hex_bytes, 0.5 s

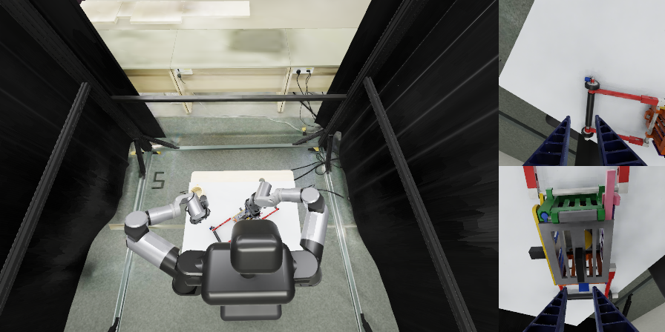R -1 1273 249, -23 97 -13, 53 1 -85, 29. L -276 1249 208, -7 100 -5, 78 8 62, 28. Camera 1440, 1 91 42, 100 -1 0

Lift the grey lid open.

7FC7FD8757FD80B7DCB9D800800800800800800BA7
